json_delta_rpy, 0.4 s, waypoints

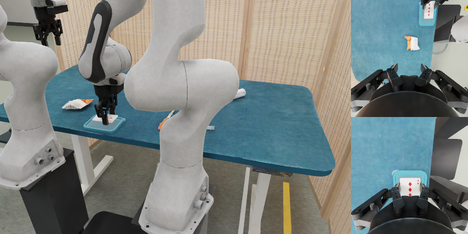R 260 144 34, -1 -2 -100, -100 -8 1, 53. L 363 448 273, 0 0 -100, -100 -5 0, 69. Camera -536 -428 576, 82 30 -50, 34 -94 0

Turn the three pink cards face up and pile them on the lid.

{"right": {"position": {"x": 3.0, "y": 8.3, "z": -15.1}, "rotation": {"roll": 1.0, "pitch": -0.2, "yaw": -0.5}, "grip": 0.50}, "left": {"position": {"x": 0.2, "y": 0.3, "z": -0.2}, "rotation": {"roll": 0.0, "pitch": 0.4, "yaw": 0.1}, "grip": 0.83}}
